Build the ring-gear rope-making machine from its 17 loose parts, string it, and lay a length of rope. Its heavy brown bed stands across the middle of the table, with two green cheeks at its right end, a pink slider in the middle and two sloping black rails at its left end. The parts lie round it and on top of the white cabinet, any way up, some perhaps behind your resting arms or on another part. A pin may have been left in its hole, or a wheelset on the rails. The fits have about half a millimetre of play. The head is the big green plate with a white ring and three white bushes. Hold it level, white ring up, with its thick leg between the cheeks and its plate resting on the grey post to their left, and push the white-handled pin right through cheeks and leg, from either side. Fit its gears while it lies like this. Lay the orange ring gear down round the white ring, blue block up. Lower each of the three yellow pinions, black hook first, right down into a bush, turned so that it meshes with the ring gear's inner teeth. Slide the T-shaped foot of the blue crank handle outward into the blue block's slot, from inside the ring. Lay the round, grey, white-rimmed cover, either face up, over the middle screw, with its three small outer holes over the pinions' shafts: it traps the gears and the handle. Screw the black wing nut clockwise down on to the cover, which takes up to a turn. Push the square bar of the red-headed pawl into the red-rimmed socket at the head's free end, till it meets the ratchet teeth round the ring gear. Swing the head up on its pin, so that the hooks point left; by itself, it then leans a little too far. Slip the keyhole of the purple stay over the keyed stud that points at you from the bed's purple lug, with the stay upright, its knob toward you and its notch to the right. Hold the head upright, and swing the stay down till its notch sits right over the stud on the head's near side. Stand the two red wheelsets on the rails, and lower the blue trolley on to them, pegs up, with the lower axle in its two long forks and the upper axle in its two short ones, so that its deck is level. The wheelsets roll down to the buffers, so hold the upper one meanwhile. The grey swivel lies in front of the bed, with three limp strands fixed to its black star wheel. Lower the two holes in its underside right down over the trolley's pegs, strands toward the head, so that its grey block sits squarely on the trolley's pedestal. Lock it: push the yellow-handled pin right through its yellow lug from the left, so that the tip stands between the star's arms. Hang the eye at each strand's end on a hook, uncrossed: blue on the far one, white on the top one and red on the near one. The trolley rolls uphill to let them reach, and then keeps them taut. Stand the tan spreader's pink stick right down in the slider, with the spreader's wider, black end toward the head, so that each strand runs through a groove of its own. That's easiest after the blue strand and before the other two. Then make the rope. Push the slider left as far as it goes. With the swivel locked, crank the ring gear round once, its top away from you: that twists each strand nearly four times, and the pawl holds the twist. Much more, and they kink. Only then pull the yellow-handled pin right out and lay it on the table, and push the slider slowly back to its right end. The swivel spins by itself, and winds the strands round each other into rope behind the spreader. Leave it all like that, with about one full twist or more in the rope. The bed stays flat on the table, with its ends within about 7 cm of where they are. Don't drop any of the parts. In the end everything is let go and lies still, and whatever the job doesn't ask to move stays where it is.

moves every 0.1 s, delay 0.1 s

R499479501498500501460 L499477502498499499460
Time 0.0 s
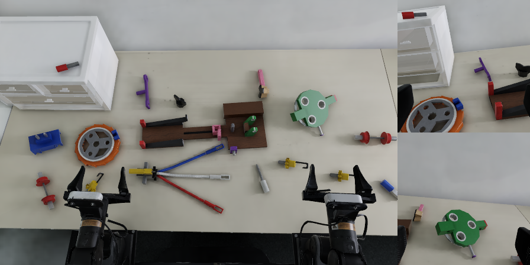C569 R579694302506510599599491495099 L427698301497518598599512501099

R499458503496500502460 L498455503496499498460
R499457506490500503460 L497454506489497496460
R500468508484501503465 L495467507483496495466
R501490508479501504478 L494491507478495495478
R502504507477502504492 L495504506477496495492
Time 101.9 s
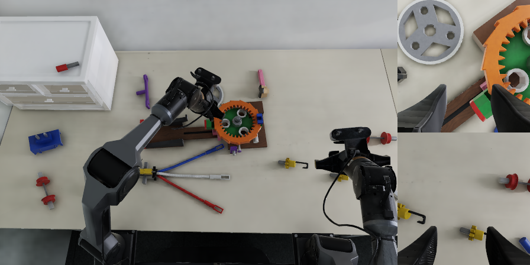C569 R589701311517586549598479503043 L494716357522592531584498446039

R506513501492493493500 L472481499502494499500
R506515501491492493500 L468480497503493499500
R508517501489490492500 L463477496503492499500
R506514501492492493500 L472481499503494499500
R506513500492492493500 L471481498504494499500
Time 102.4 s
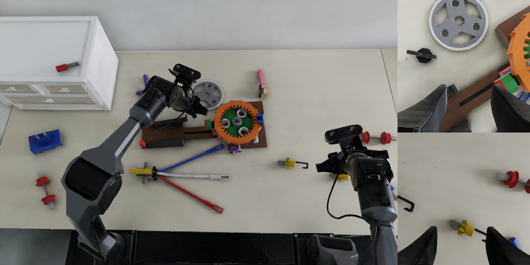C569 R592706312520589540594472516043 L482709356520591535589498454039

R507514500491492493500 L467482495504493499500
R507516501490490492500 L462479493504492499500
R505513501492492494500 L472482497504494499500
R505513500492492494500 L472483495505494499500
R506514500491491494500 L468483491505493499500
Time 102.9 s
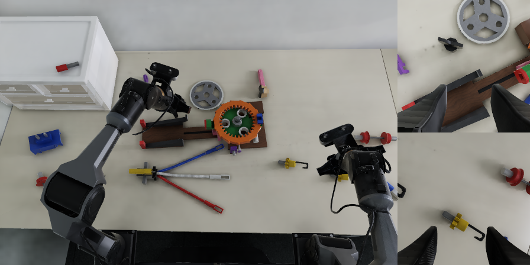C569 R594711312523591533590467529043 L469702353517590539593498463039

R507516500489489493500 L463482488505492499500
R506513500492492495500 L472484494504493499500
R506512500492492495500 L472485492505493499500
R506513500491491494500 L469486487505492499500
R507515500490489493500 L464485483505491499500
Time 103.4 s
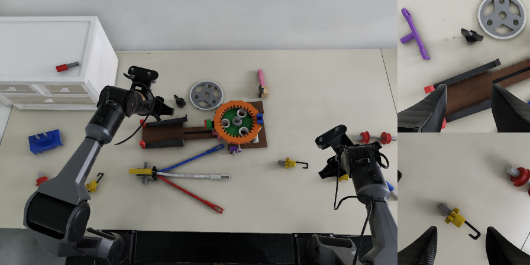C569 R596715311526593526583465543043 L457697348515589544596498471039

R505511500492491495500 L473487489504493500500
R505511500492491495500 L474489487505493500500
R505513499491490495500 L471490483505492500500
R506515499489489494500 L465489478505490500500
R505512500492491495500 L473490486505493500500
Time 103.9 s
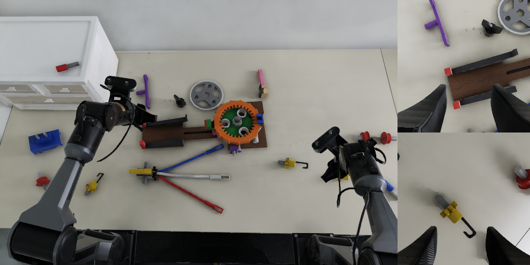C569 R598719311529594519574465557043 L445694340510587549598498482039

R505511499492491495500 L474492484505493500500
R506512499491490495500 L472494479505492500500
R506514499489489495500 L468494474505490500500
R504512499492491496500 L477494482505493501500
R505511499492491496500 L479496481505493501500
